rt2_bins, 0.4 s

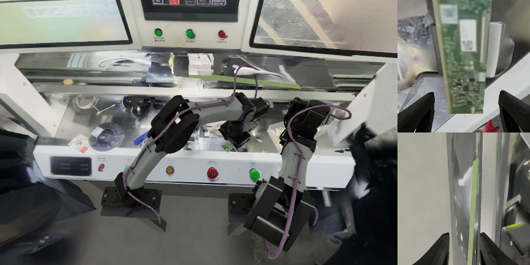R 319 -346 204, 91 -17 -37, -37 1 -93, 25. L 240 -138 40, 0 2 -100, -75 -66 -1, 57. Camera -178 -31 857, 48 3 -87, 5 -100 -1

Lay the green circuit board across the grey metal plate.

0 128 128 128 128 128 128 181 117 133 166 129 128 128 91
